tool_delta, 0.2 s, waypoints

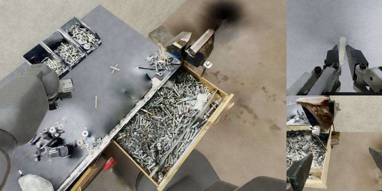R 565 486 346, -70 57 43, 53 1 85, 88. L -418 701 195, -37 93 1, 34 14 -93, 14. Camera 713, 0 94 33, 100 0 0

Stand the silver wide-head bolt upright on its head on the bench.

L502501501500501500487
